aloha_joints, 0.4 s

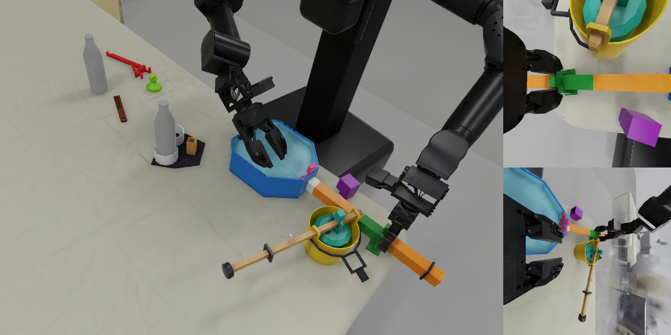R joints -53 -4 74 -69 -27 23 37, 405 259 160, -7 82 -57, 100 9 0, 38. L joints -78 83 -126 -81 8 4 -38, 259 593 34, -1 4 -100, -99 -13 0, 33. Camera 989 687 865, -52 -46 -72, -75 65 13
[-1.366, 1.453, -2.198, -1.420, 0.147, 0.063, -0.667, 0.40, -0.925, -0.070, 1.298, -1.202, -0.466, 0.394, 0.641, 0.47]

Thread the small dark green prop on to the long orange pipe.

[-1.371, 1.460, -2.196, -1.454, 0.142, 0.093, -0.668, 0.00, -0.925, -0.070, 1.298, -1.202, -0.466, 0.394, 0.641, 0.48]
